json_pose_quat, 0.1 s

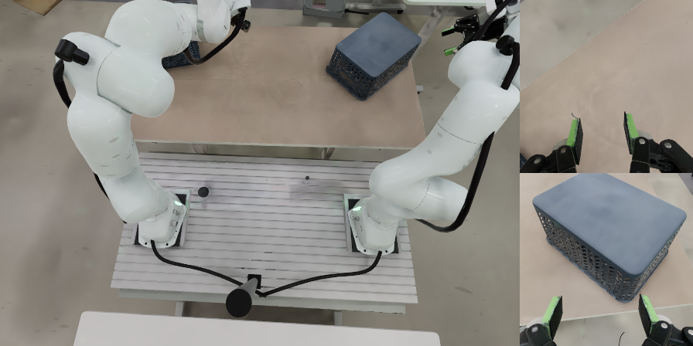R 576 -614 167, 7 80 -60, 100 -9 0, 82. L 666 132 139, 50 -20 -85, -50 -86 -9, 50. Camera -232 20 933, 35 1 -94, 4 -100 0
{"right": {"position": [0.576, -0.614, 0.167], "rotation": [0.302, -0.661, -0.602, -0.330], "gripper": 0.082}, "left": {"position": [0.666, 0.132, 0.139], "rotation": [0.029, 0.924, -0.262, 0.276], "gripper": 0.050}}

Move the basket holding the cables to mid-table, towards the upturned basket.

{"right": {"rotation": [0.302, -0.661, -0.602, -0.331]}, "left": {"position": [0.673, 0.168, 0.146], "rotation": [-0.003, 0.946, -0.206, 0.251]}}
